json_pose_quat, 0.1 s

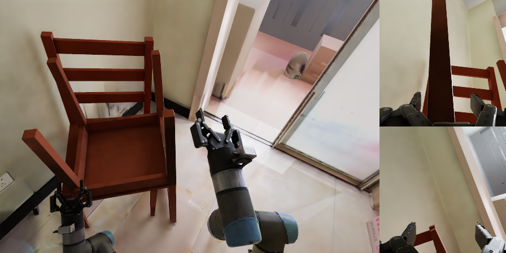R 425 -146 1019, 97 14 19, 20 -92 -34, 84. L 423 307 599, 80 16 58, 13 -99 9, 75. Camera -10 8 1447, 66 -15 -74, -5 -99 16
{"right": {"position": [0.425, -0.146, 1.019], "rotation": [0.189, -0.634, 0.065, -0.747], "gripper": 0.084}, "left": {"position": [0.423, 0.307, 0.599], "rotation": [0.036, -0.453, -0.072, -0.888], "gripper": 0.075}}

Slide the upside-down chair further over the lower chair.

{"left": {"position": [0.398, 0.308, 0.613], "rotation": [0.035, -0.425, -0.071, -0.902], "gripper": 0.080}}
